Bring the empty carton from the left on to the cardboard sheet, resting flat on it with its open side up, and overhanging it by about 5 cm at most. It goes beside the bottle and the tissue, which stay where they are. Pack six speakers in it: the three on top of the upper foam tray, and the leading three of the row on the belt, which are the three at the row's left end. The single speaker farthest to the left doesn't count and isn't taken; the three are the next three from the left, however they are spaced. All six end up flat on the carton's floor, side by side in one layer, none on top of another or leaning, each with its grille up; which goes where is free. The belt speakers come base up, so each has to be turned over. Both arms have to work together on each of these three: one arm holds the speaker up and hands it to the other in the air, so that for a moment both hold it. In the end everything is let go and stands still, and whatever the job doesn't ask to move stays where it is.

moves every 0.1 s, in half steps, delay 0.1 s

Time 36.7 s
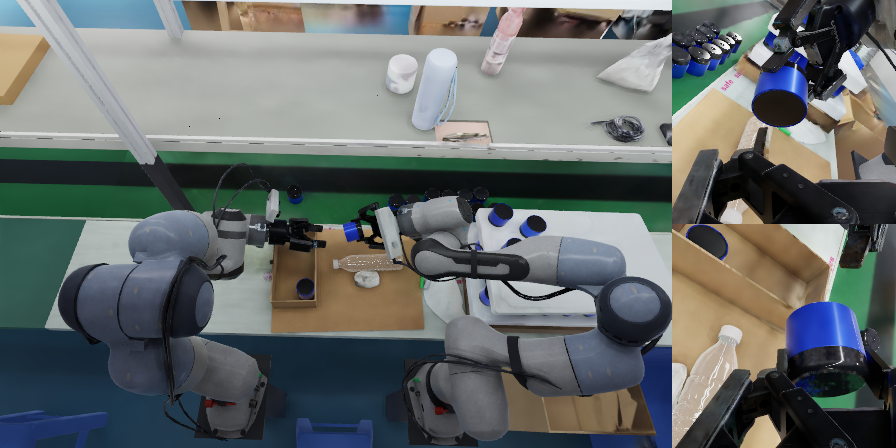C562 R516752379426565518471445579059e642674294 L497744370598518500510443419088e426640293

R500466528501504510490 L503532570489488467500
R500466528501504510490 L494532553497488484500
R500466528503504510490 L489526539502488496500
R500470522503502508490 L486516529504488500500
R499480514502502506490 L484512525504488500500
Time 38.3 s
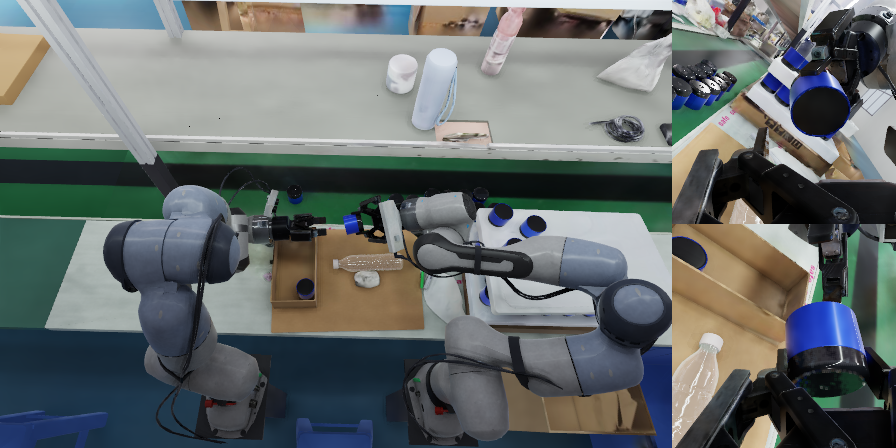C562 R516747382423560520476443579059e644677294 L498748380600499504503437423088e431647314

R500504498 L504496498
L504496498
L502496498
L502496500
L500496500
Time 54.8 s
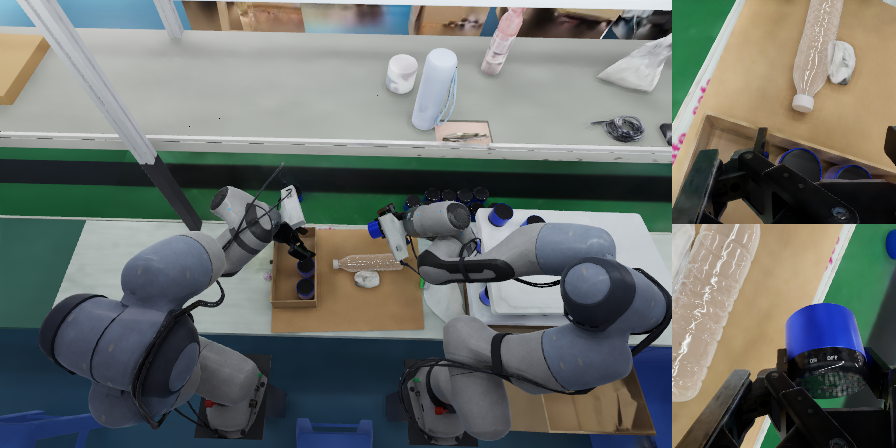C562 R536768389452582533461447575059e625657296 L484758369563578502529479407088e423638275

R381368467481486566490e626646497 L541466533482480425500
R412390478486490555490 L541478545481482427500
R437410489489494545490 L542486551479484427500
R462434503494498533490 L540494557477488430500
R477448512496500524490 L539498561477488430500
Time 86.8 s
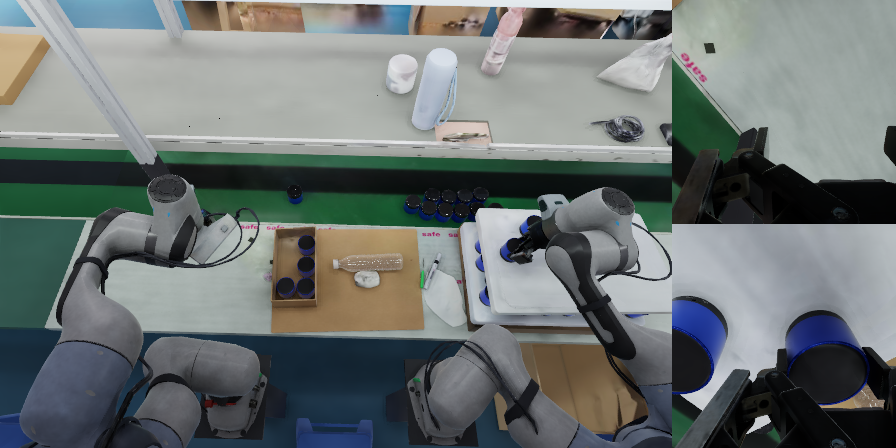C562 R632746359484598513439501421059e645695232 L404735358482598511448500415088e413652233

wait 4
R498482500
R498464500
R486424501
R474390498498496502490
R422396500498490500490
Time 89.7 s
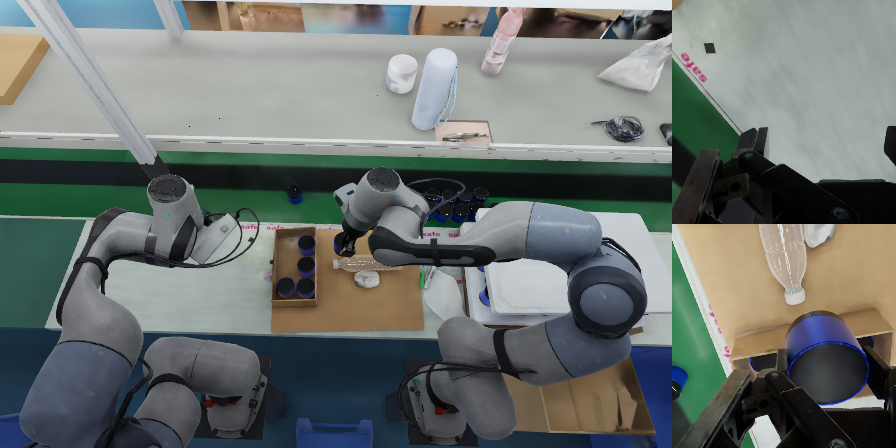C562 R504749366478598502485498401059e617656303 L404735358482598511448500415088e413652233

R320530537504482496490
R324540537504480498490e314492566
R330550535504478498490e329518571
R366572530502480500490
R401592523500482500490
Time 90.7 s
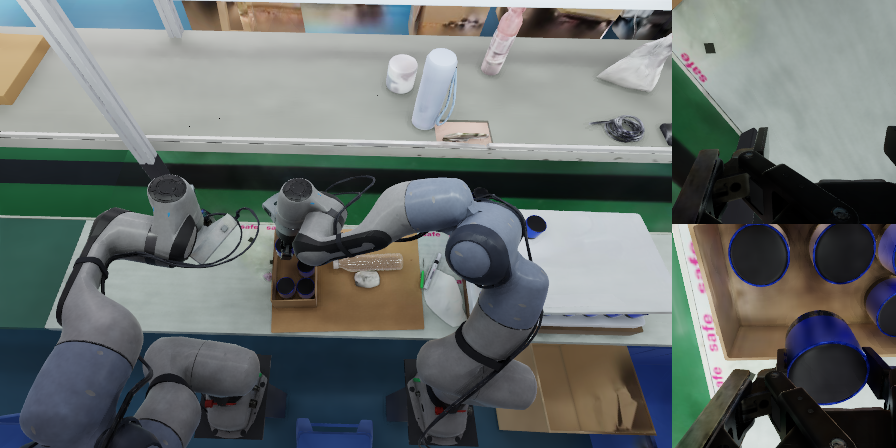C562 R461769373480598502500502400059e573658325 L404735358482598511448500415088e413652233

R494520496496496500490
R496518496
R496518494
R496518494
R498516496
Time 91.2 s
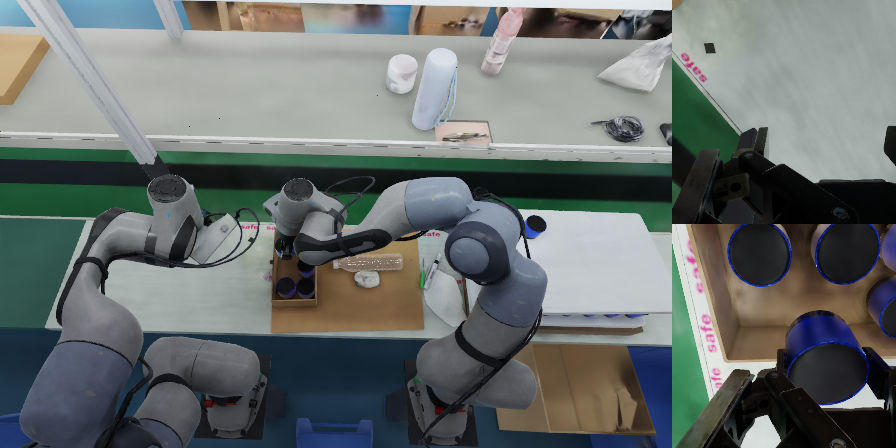C562 R461770373479598501501501400059e574660327 L404735358482598511448500415088e413652233

R498510498
R500504500
hold
R504496502
R504496500
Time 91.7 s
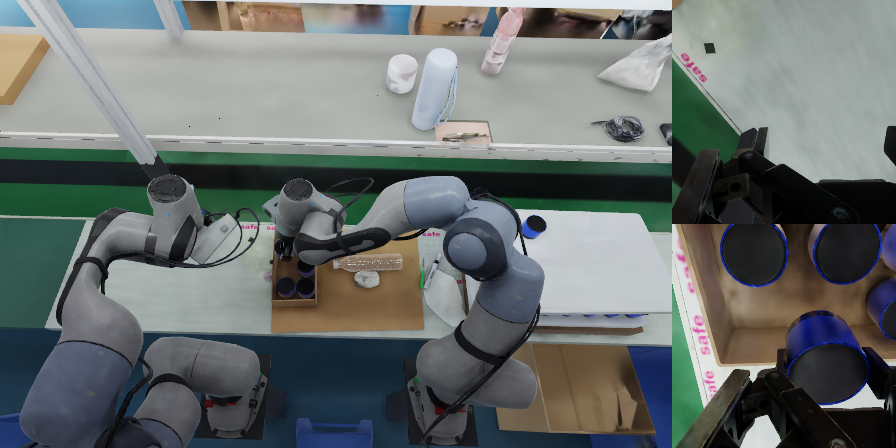C562 R460772372479598499501499400059e574662329 L404735358482598511448500415088e413652233

R504496500
R504496498
R504496498
R504496498
R502496498
R502496498
R500514502
R500532506
R500558500
R497576492
R490586477
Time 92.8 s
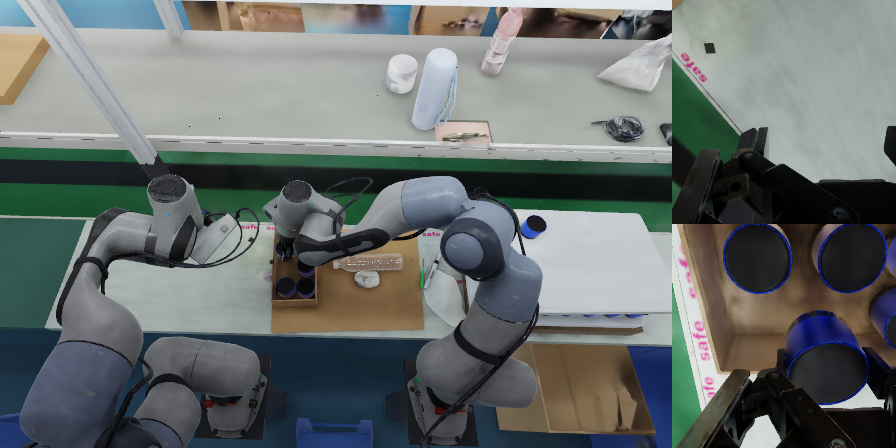C562 R461776373481598500503501400059e572662330 L404735358482598511448500415088e413652233

R485590461496504506490
R487578461496504506490
R489564467496504506490
R494550476496504506490
R497542482496506506490
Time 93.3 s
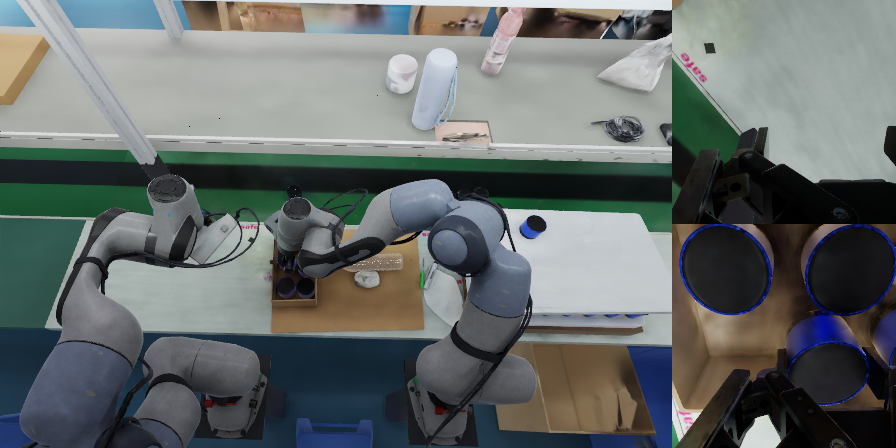C562 R461788368482598500504501400059e569666332 L404735358482598511448500415088e413652233

R497532486498506504490e490510507
R495524488498506504490e492508505
R493518490498506504490
R493514490498506504490
R493512492498506504490
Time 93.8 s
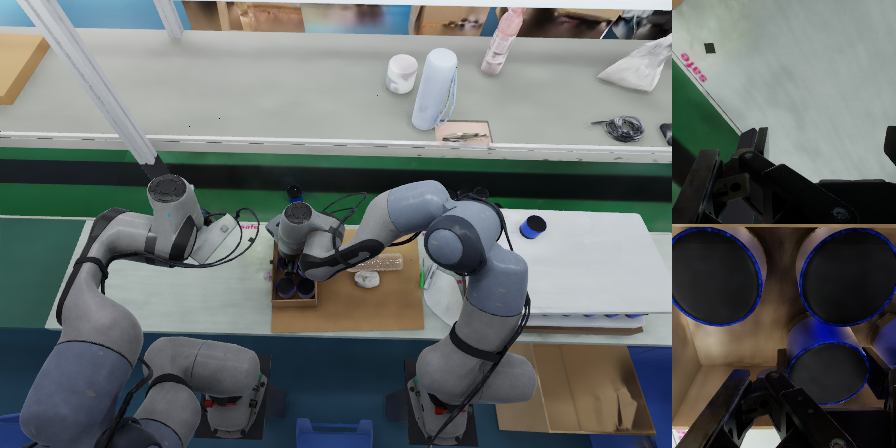C562 R461791367481598500504501400059e568667333 L404735358482598511448500415088e413652233

R495512492498506504490
R497512492498504504514
R497510492498502502506
R498506496498500502506
hold
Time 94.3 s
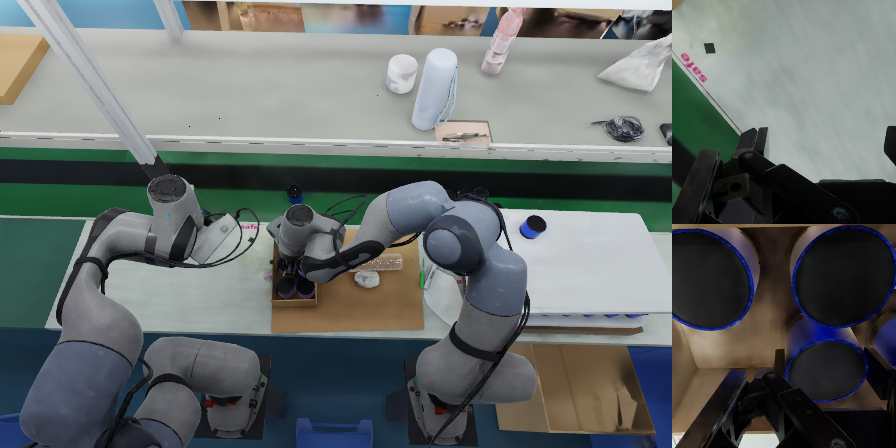C562 R460792367480598500502500400065e567667333 L404735358482598511448500415088e413652233

hold
hold
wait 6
R502482500
R506466498
R506444496
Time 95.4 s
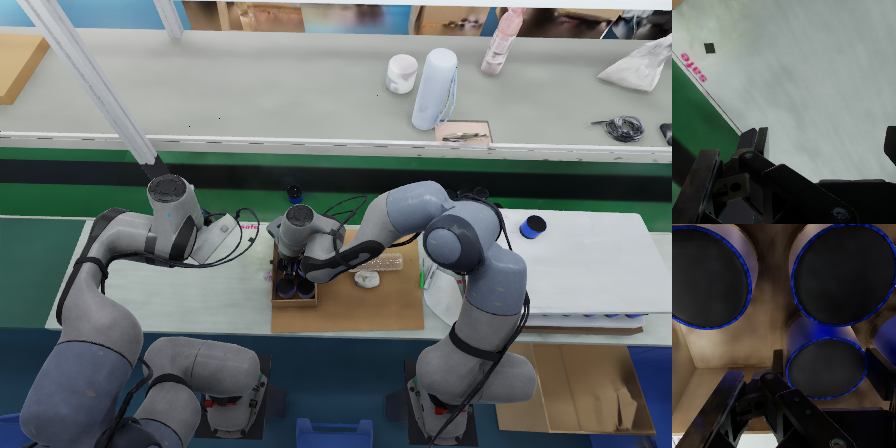C562 R460792367479598500502500400065e568667334 L404735358482598511448500415088e413652233

R510428495
R516418493
R519414493500500494500
R523408492501500492500
R525404490501500492500
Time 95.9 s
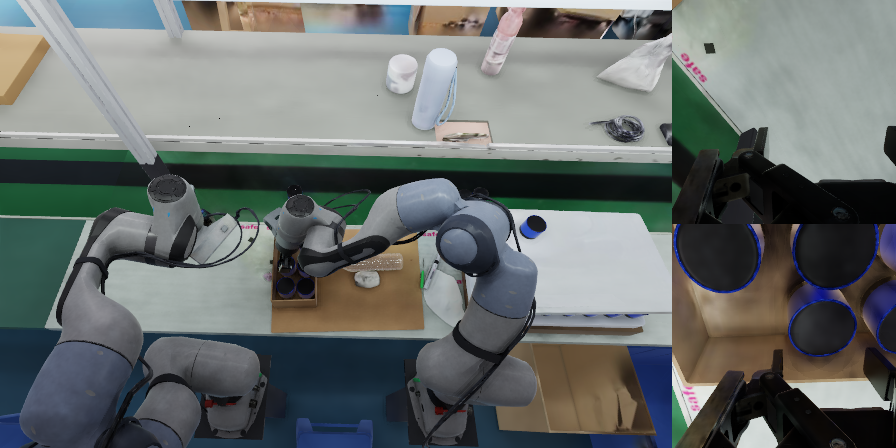C562 R458780367476597499501500400065e573664331 L404736358482598511448500415088e413652233

R549386488501504492522
R573372491501508492522e535404381
R622388491501512490522e551396356
R618432491503508488509
R639466488505510484500
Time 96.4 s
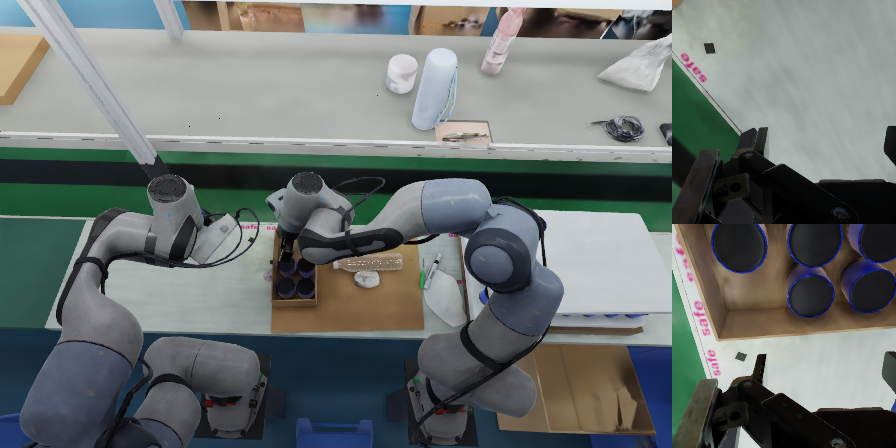C562 R464757369473596499496498400087e581654320 L404736358482598511448500415088e413652233

R611496482501508486500
R625496481499510488500
R601502482497506490500
R625494485497508492500
R647486485498510494500
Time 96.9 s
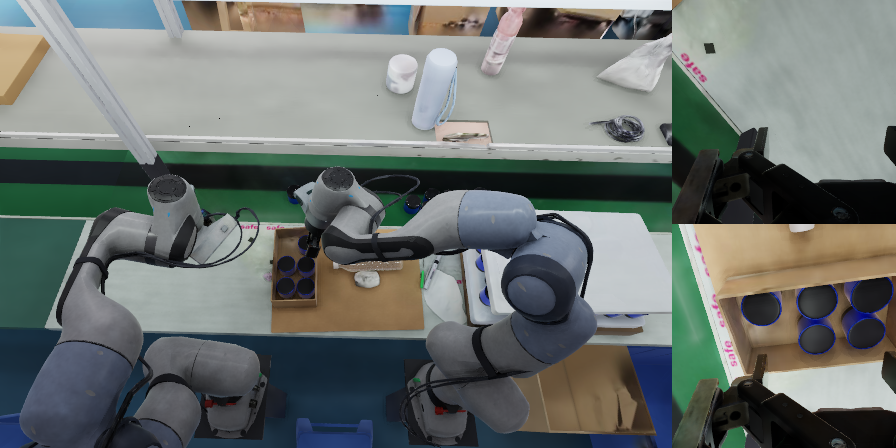C562 R484751370478597504489501401087e593647305 L404736358482598511448500415088e413652233

R669476485496512496500
R681468482494514500500
R683462478492516505500
R678460473492516507500
R672460469494514506500
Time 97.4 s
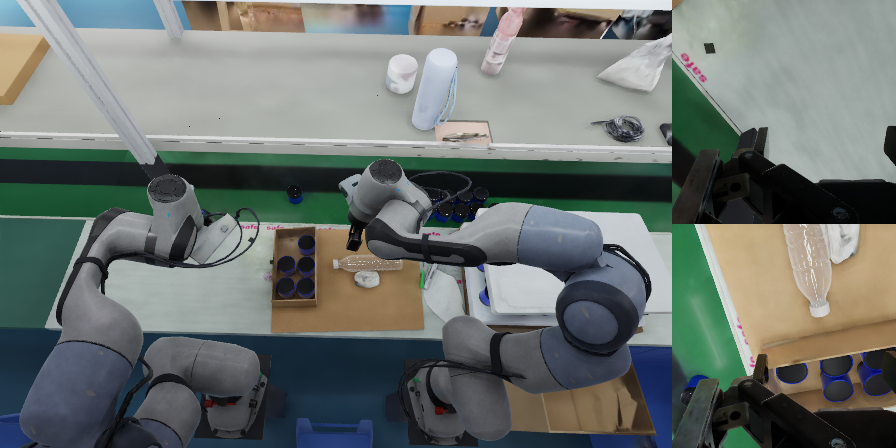C562 R517745373483598507479503402087e614649292 L404736358482598511448500415088e413652233

R668462467494514506500
R666464470496512504500
R666466472496510502500
R665468474496510502500
R663470476496510502500
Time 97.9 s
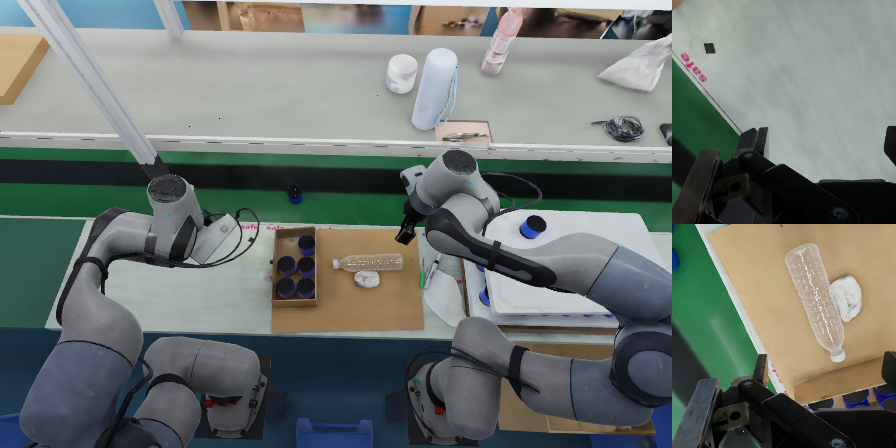C562 R552736373482598508466502406087e635662272 L404735358482598511448500415088e413652233

R663468480496510502500
R663466484498510500500
R664464488498510500500
R664468490496510500500
R664472492496510500500
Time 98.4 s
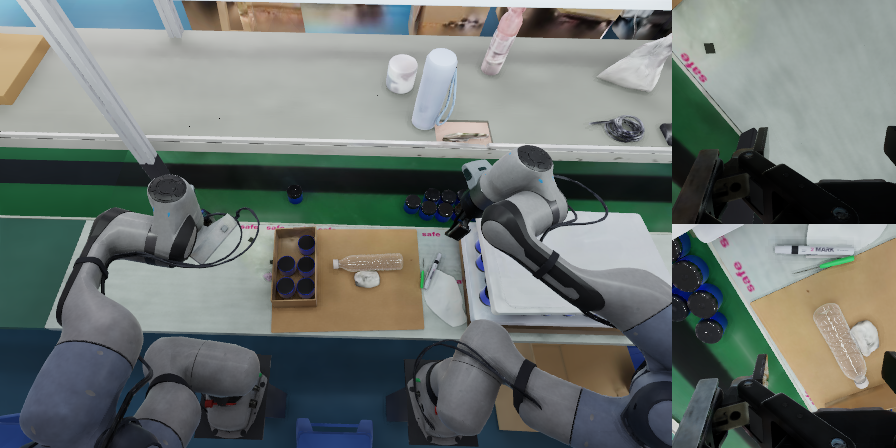C562 R587728372482598511455502411087e642672253 L404735358482598511448500415088e413652233

R664480496494508500500
R664484500494508502500
R665492502494508502500
R665494506494510502500
R663502506494510502500e497490514
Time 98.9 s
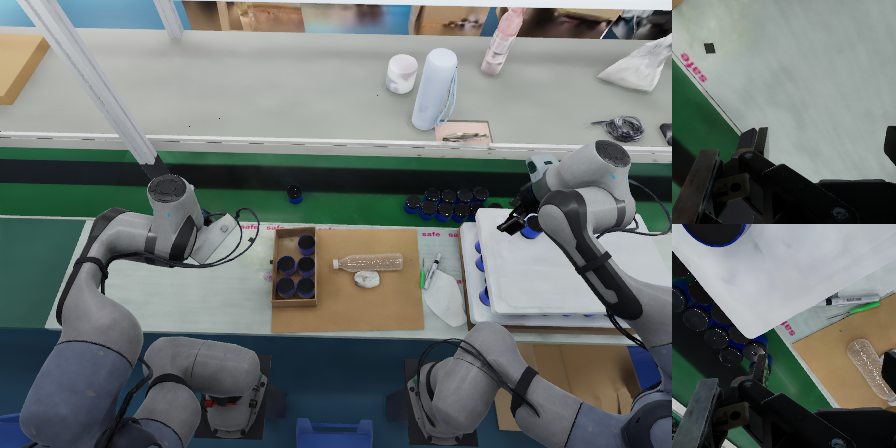C562 R622723373483598514445503417087e642676246 L404735358482598511448500415088e413652233

R663506508494508502500e498484524
R639528510494506500500
R617550511492504497500
R565560513490500495500
R521560518492496495500
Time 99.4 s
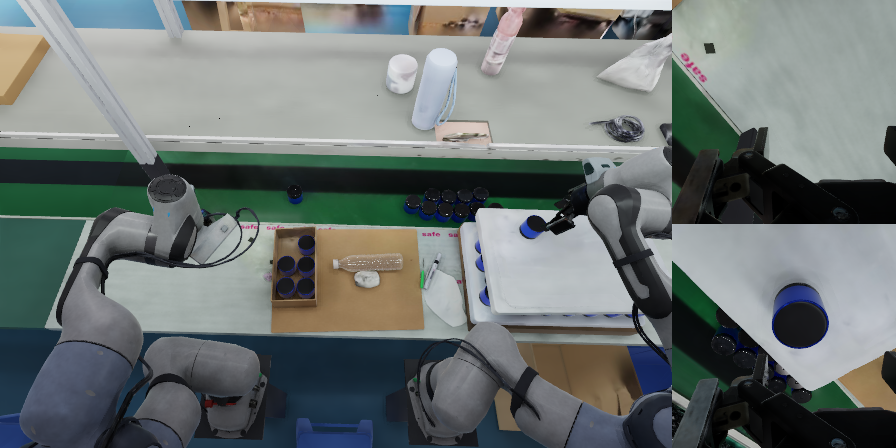C562 R652727374482597517437502423087e644678246 L404735358482598511448500415088e413652233

R495540518492494495500
R487520513494492494500
R486508507494492494500
R488504503494494494500
R490504503494494494500
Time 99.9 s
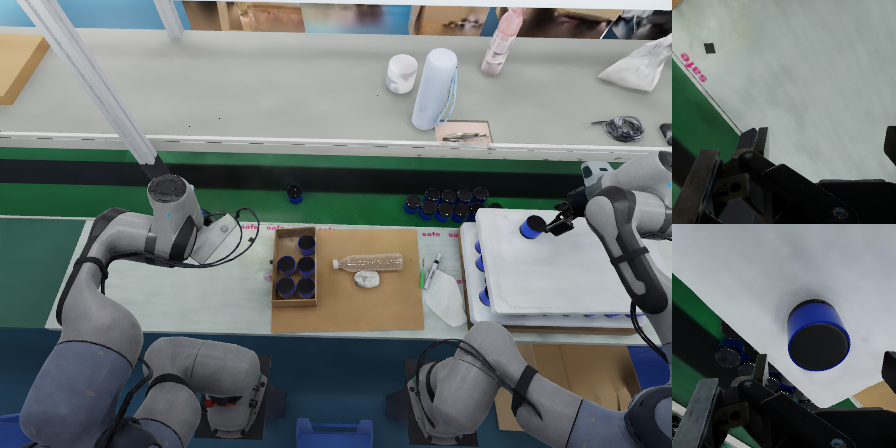C562 R655733376482597516437501423087e645679248 L404735358482598511448500415088e413652233

R488504503494494494500
R490504503494494496500
R490504501496496496500
R494504498
R496502498
R496502496
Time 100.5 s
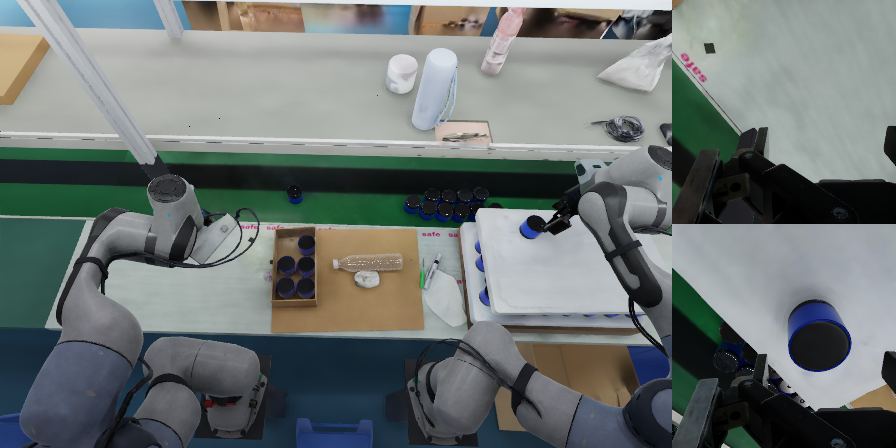C562 R654733377486598513439501421087e644676250 L404735358482598511448500415088e413652233

R494502496
R496500496
R498498498
R498498498
hold
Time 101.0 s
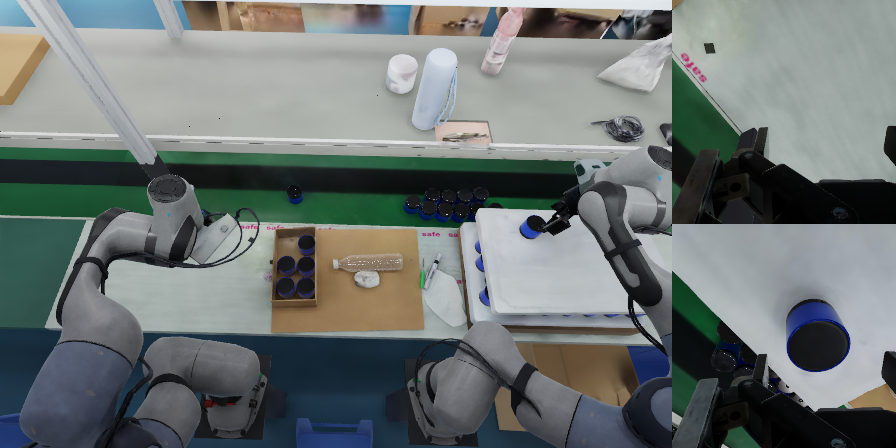C562 R654734377484598512439500421087e643675250 L404735358482598511448500415088e413652233

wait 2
R496498498
R496498500
R492516501
R488534503
R486556507
R489570509
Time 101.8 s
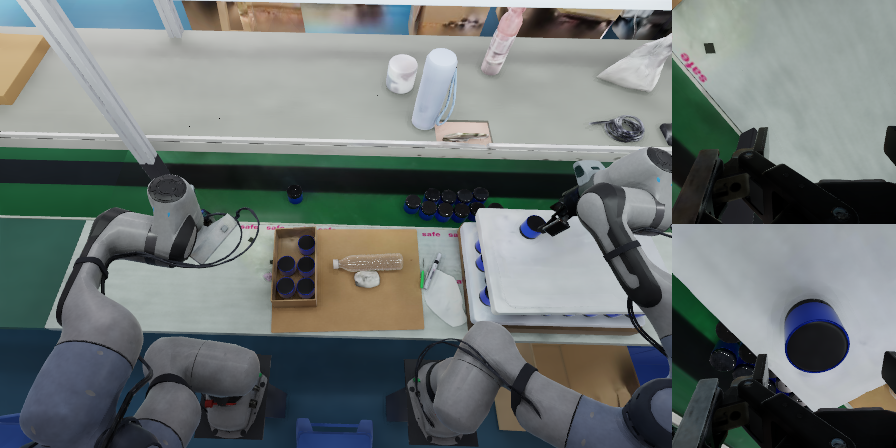C562 R653735377484598513439500421087e643676250 L404735358482598511448500415088e413652233

R493568509
R497558510
R501536510
R503520510
R505510510500502496488
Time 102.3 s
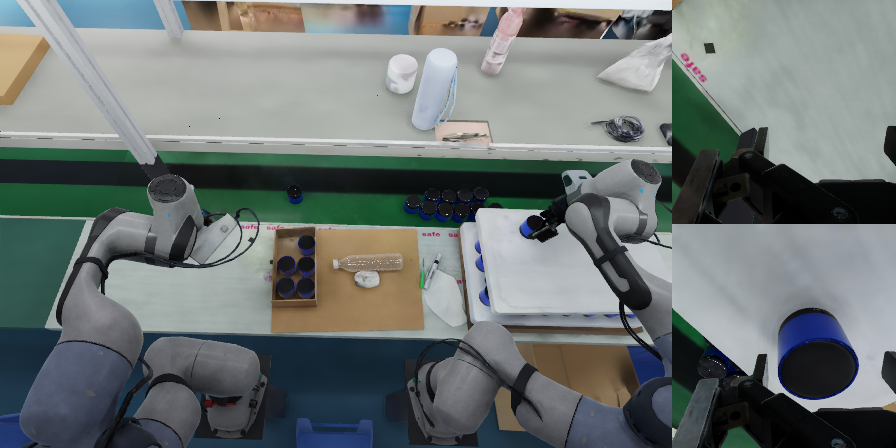C562 R651745377482598513439499421087e644677250 L404735358482598511448500415088e413652233

R507508510500502496488
R507508510500502496488
R507508510
R503506510
R499506510
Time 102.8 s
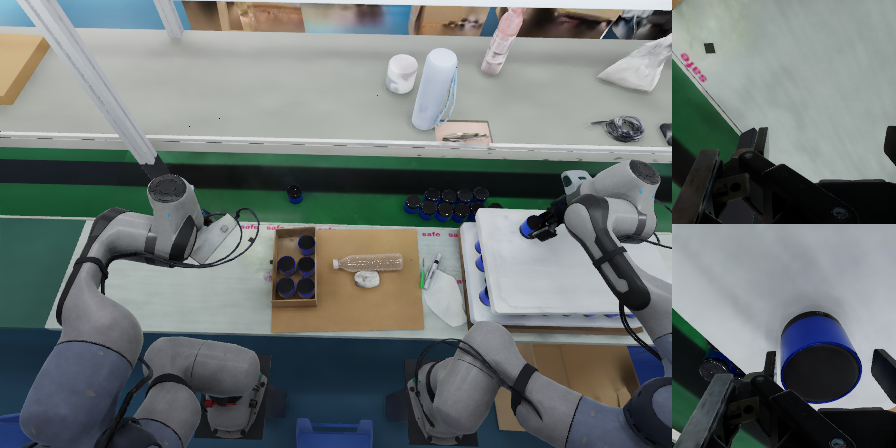C562 R652745377483598513439500421075e645677250 L404735358482598511448500415088e413652233

R498504506
hold
hold
R506496498
R506496498500500500460
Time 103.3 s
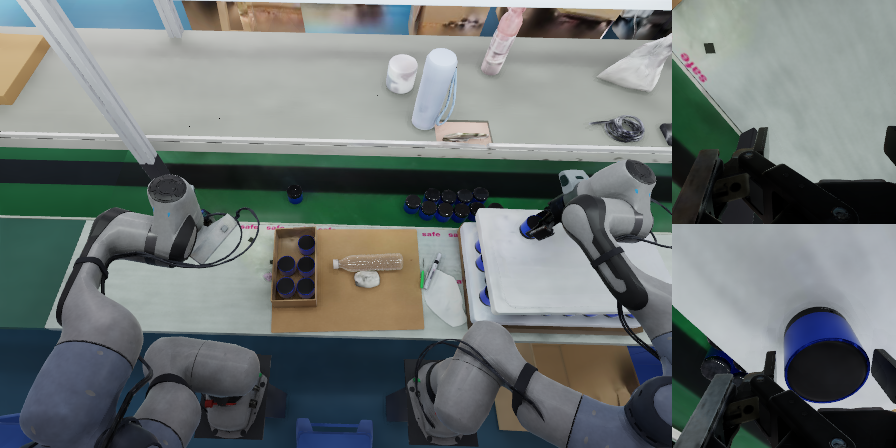C562 R651746378483598513439500421075e646679250 L404735358482598511448500415088e413652233

R504496498498500500460
R502498496498500500460e494490500
R500498498500500500460
R498498498500498500460
R498498498500498500460
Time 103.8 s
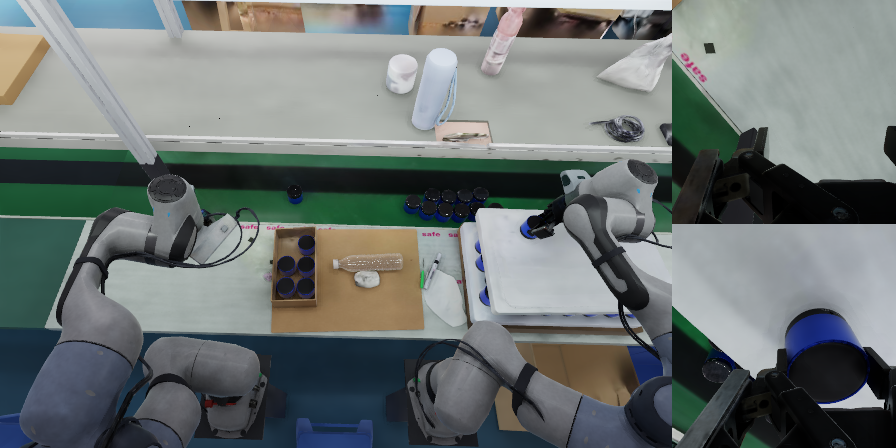C562 R651746378483598513438500421060e646679250 L404735358482598511448500415088e413652233

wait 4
R498482498
R500464498
R496426498
R492394495498498498490
R445398486498494496490
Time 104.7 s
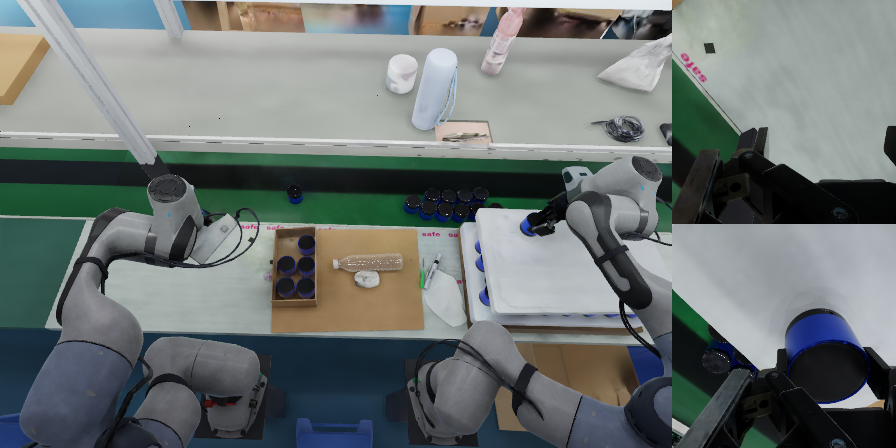C562 R650741379481597514439500421060e645678250 L404735358482598511448500415088e413652233

R402416481496488494490e459446489
R362456474495486492490e459450483
R341488468493486492490
R333510464493488492490
R331516468496490494490
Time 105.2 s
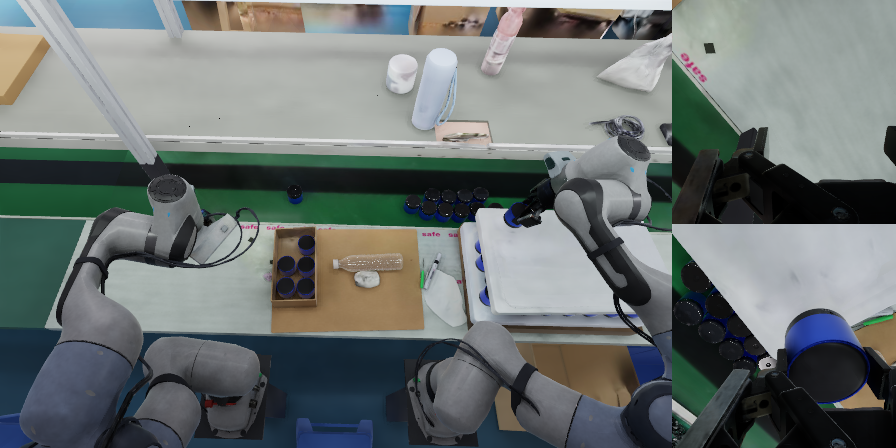C562 R627727377481597511448500414060e642673250 L404735358482598511448500415088e413652233

R332516478500490496490
R332516484502490498490
R331518495502490498490
R328520501500490498490e483464547
R326524509500490498490
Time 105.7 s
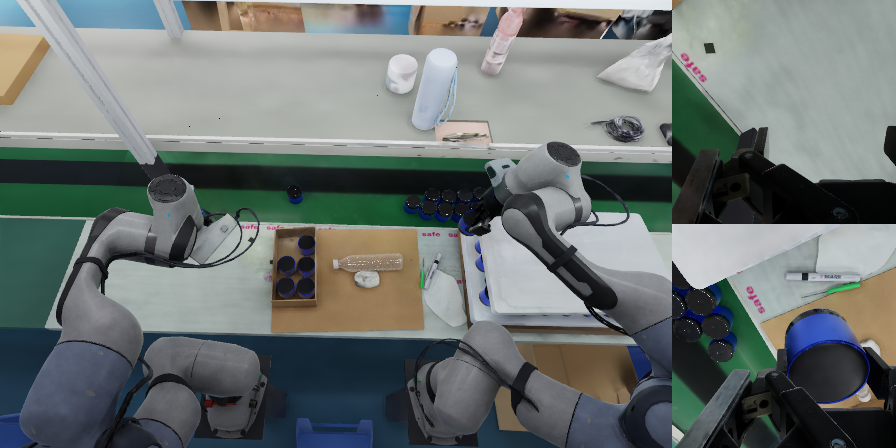C562 R594730373481598508458499409059e639669252 L404735358482598511448500415088e413652233

R327526515500488496490
R329528521500488496490
R329530525500488496490
R330530527502490496490
R332534531502490498490
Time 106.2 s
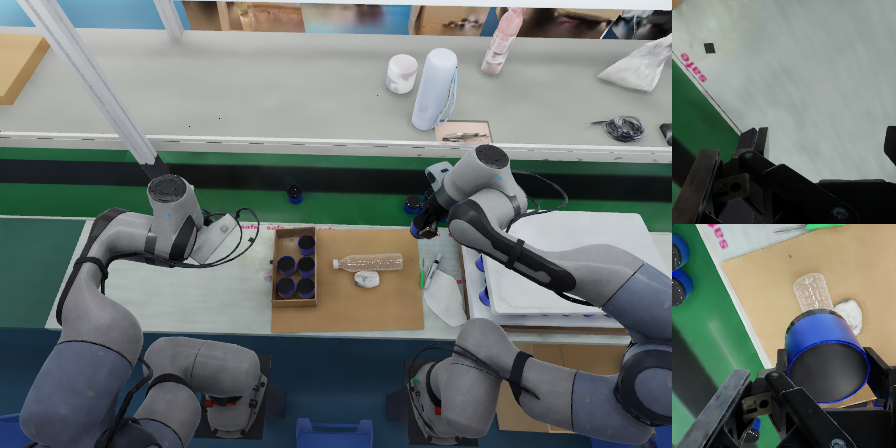C562 R560736374480598506469499405059e636662268 L404735358482598511448500415088e413652233

R332536531500490498490
R334536534500490498490
R335532540502490496490
R333530545502490496490
R329528547504490496490
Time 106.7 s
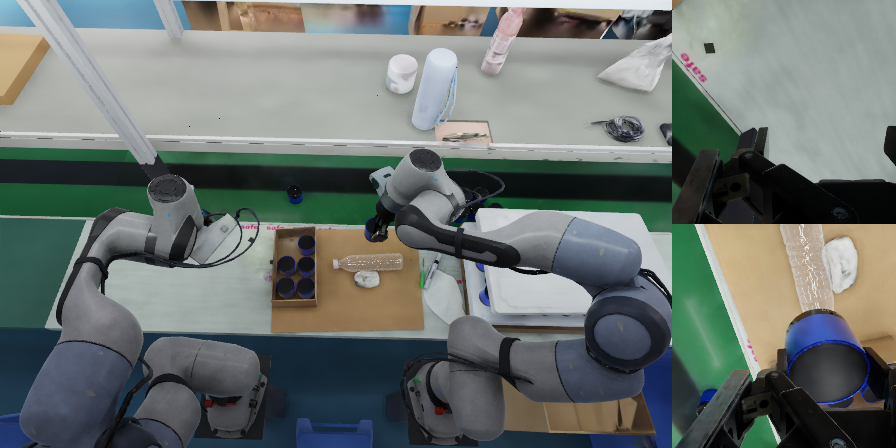C562 R527744375478598502480498402059e621653288 L404735358482598511448500415088e413652233

R329528549504488496490
R329526551506488496490e328472583
R335524550508486495490e333486573
R383512545508490495490
R387508543508490497490
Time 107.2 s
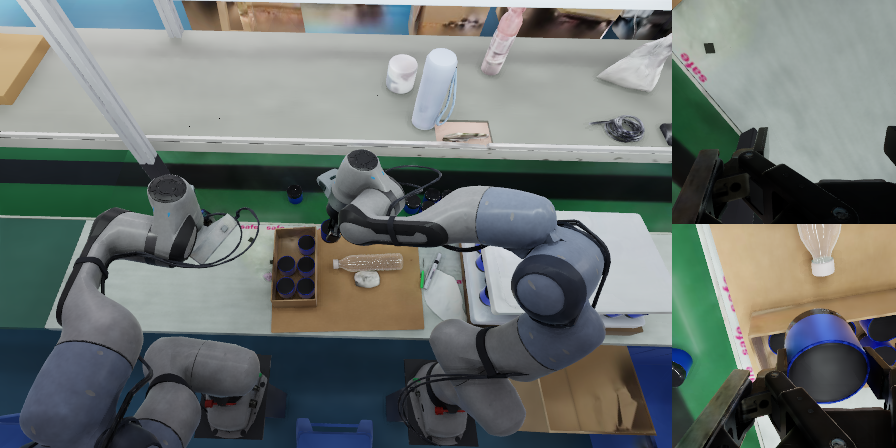C562 R495751379479598499489497401059e595647305 L404735358482598511448500415088e413652233

R424502536506492498490
R402512535502490500490
R382536531502488502490
R358560529500486502490
R371592520496488502490
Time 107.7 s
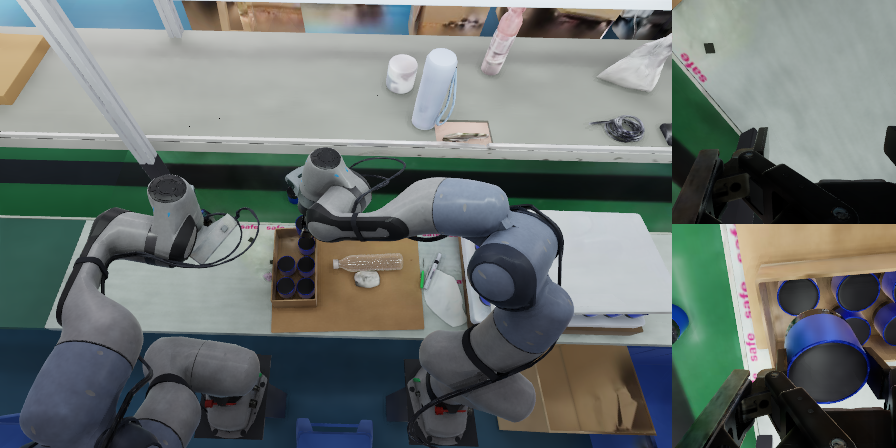C562 R475753384480598503496502400059e579650314 L404735358482598511448500415088e413652233

R395620514492490503490
R437618515492494503490e459582589
R467604516494498502490e473566568
R485570517
R493538513
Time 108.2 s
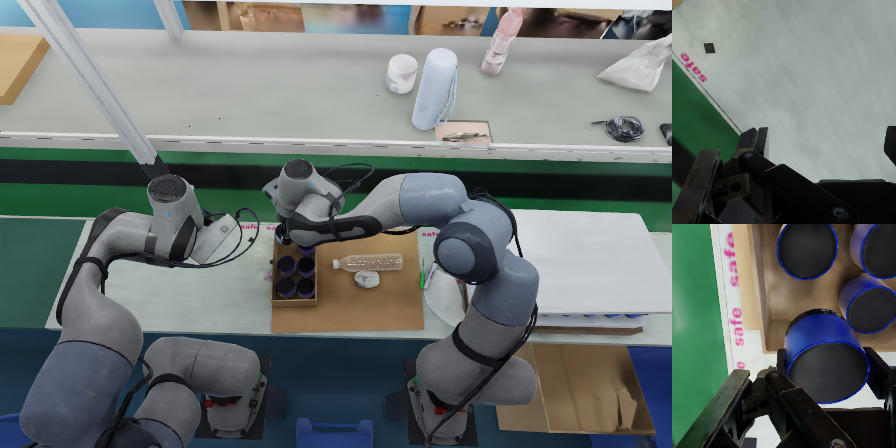C562 R460768384479598499503500400059e570661328 L404735358482598511448500415088e413652233

R495520508
R494514506
R494514504
R496516502
R496516500
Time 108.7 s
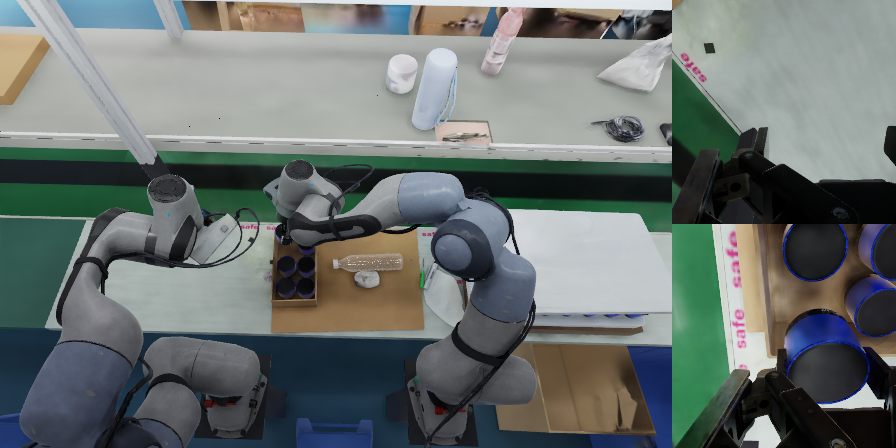C562 R460770386479598500503500400059e569663330 L404735358482598511448500415088e413652233

R496516500
R496512502
R498506502
hold
hold
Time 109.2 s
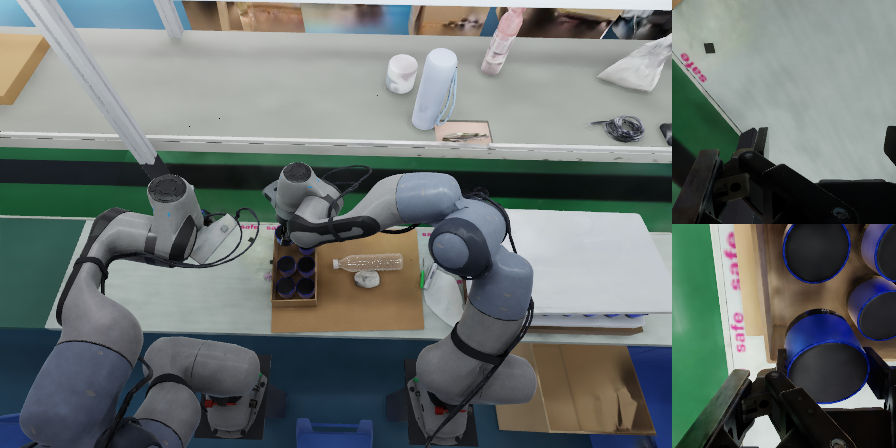C562 R459772386479598500502500400059e569664331 L404735358482598511448500415088e413652233

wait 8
R502510500
R504524500
R502536500
R500548498
R496542498
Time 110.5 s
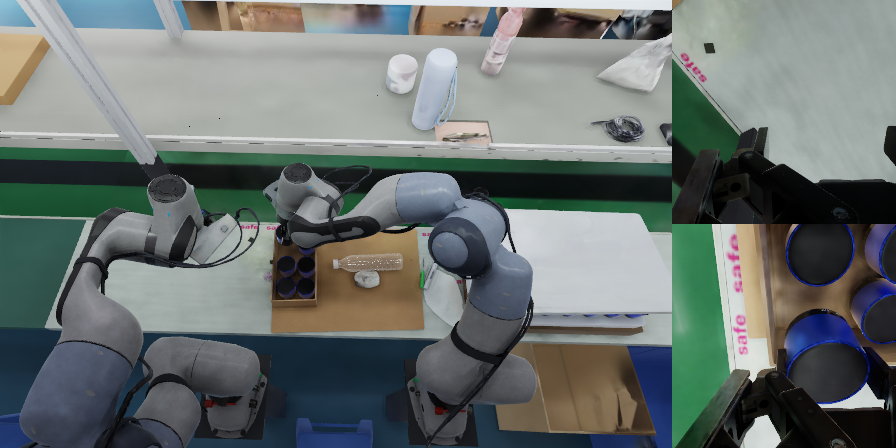C562 R460774386480598500502501400059e568664331 L404735358482598511448500415088e413652233

R494532496
R494520498
R496512500
R498510500
R498510500
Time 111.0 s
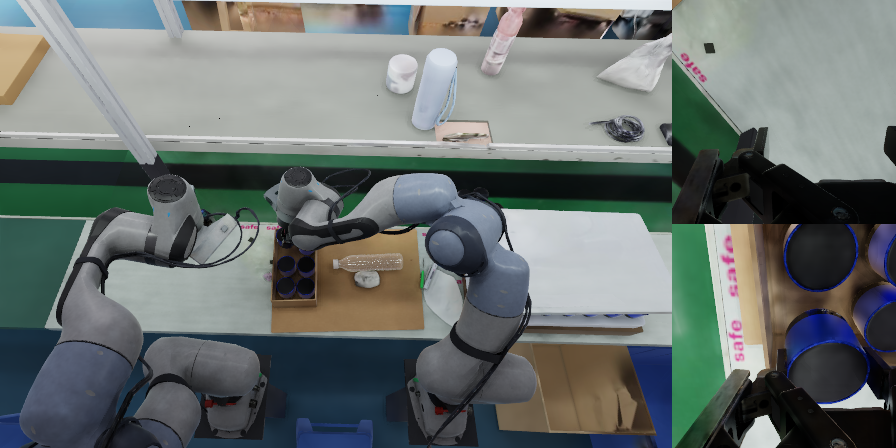C562 R460777386480598500502500400059e568666333 L404735358482598511448500415088e413652233

R498526500
R498542500
R498558498
R498570496
R498562496
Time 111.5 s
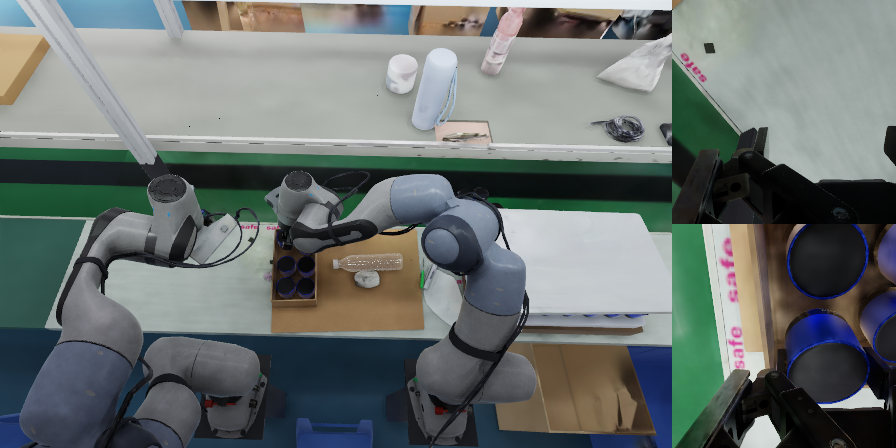C562 R460783386480598500502501400059e567668334 L404735358482598511448500415088e413652233

R498552498
R498538500
R498530504
R498516504
R496508504
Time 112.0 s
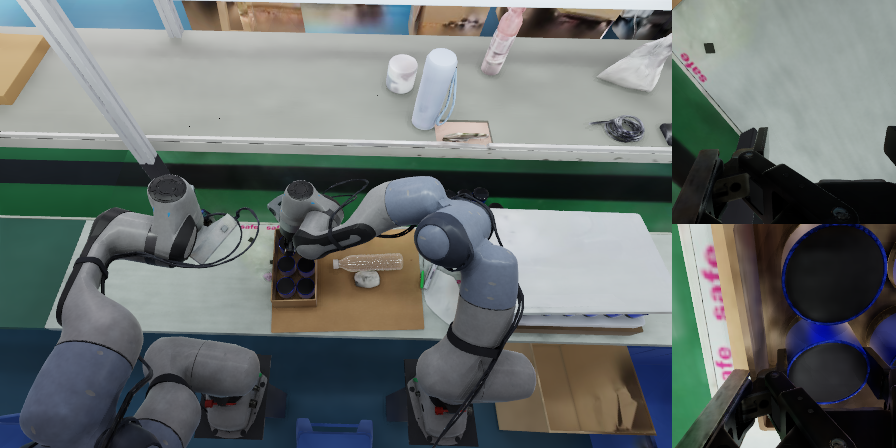C562 R460792385479598499503500400059e565672337 L404735358482598511448500415088e413652233

R496500504
R496500504
R496500506500502500514
R496500506500502500506
R498500506500502500506
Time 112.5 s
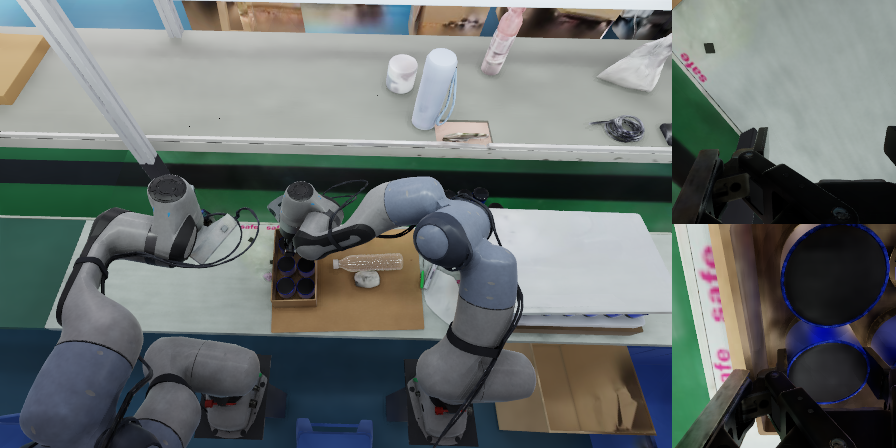C562 R460793385479598500502500400061e565673337 L404735358482598511448500415088e413652233

R498500504
R500500506
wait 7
R504486498
R506470494
R506446494
R506424494
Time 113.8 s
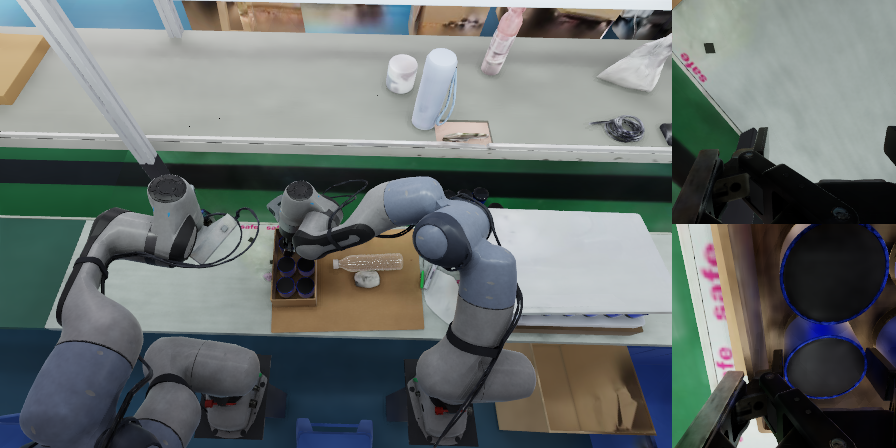C562 R459792386479598500502500400065e565673337 L404735358482598511448500415088e413652233

R508406493
R513396491
R517392489e518432447
R521392482e516430441
R534378469498494496522
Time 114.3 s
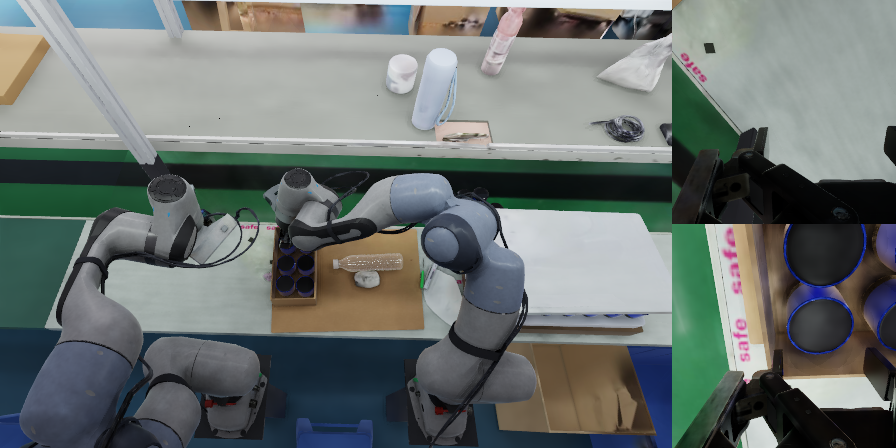C562 R457779388478597501499500400065e567668334 L404735358482598511448500415088e413652233

R547362458498494496522
R582358438500494496522
R616364421502494496509
R640394409501494492500
R628448420503496488500
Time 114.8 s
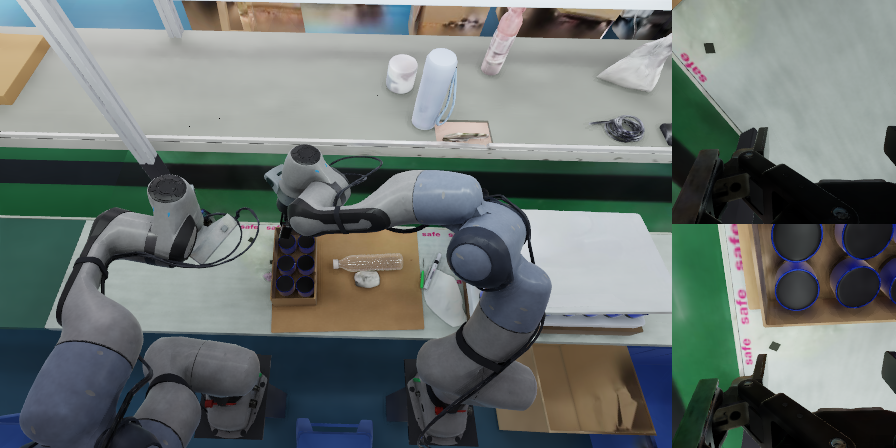C562 R462751384473596498500498400087e575655321 L404735358482598511448500415088e413652233

R615484431505498484500e499422346
R596508437503498484500e495446376
R595500435501496486500
R581508450501498488500
R586498445499498492500
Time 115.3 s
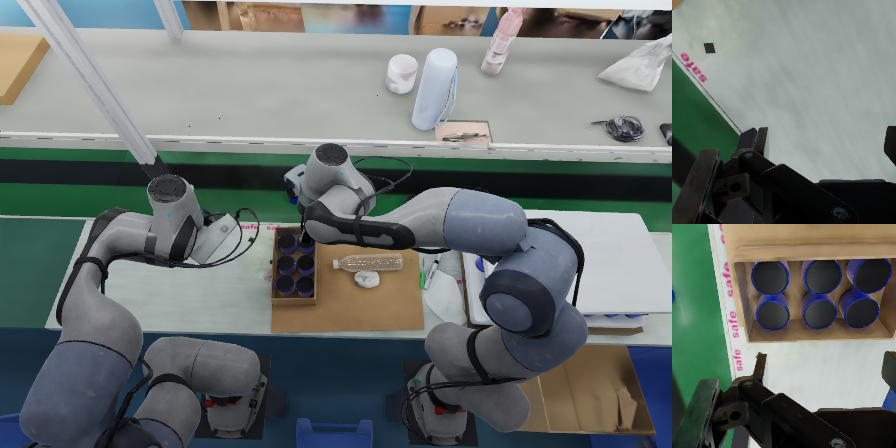C562 R479739374476597500501501400087e583643301 L404735358482598511448500415088e413652233

R577498452500496494500
R566494445496496496500
R542498451494496500500
R527508458494498500500
R515518465
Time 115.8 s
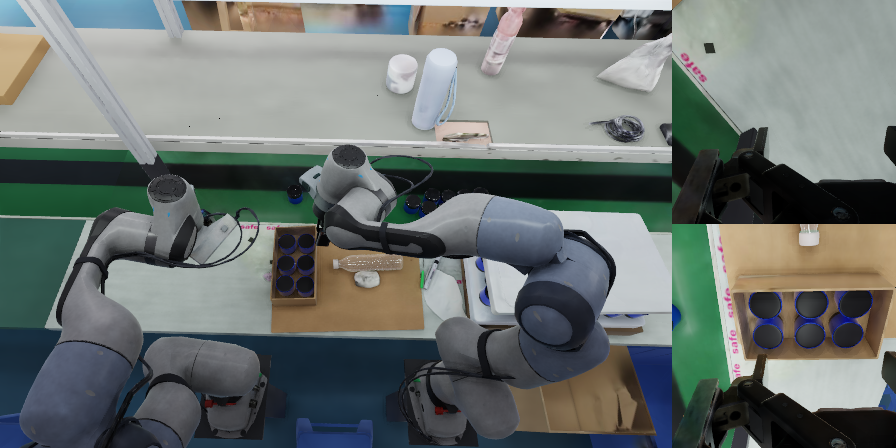C562 R489735371478598502501502400087e594643296 L404735358482598511448500415088e413652233

R512526467496498496500
R510528469498498494500
R510526471498498494500
R510522477498498494500
R509514489
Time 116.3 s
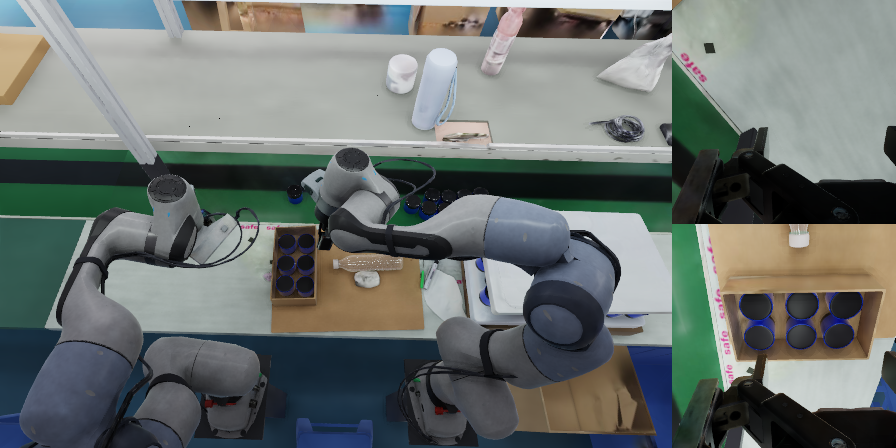C562 R490736367478598500502500400087e597644296 L404735358482598511448500415088e413652233

R506506498
R504502504
R502500504
hold
hold
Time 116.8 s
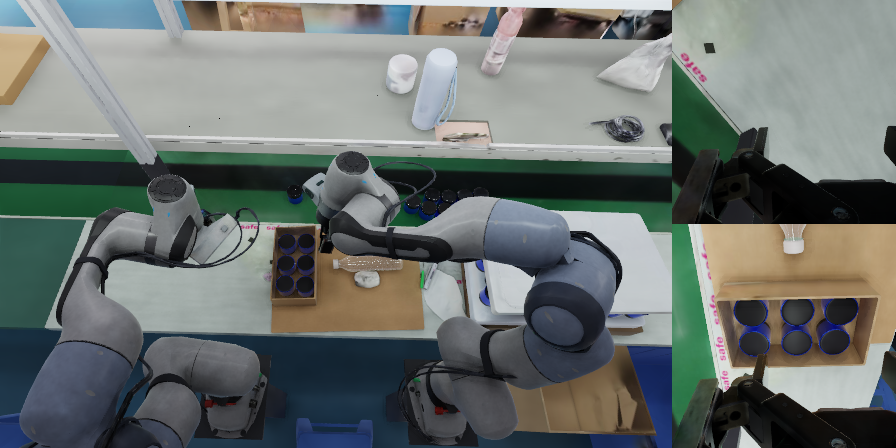C562 R491738366479598499501500400087e597644295 L404735358482598511448500415088e413652233

hold
hold
hold
hold
hold
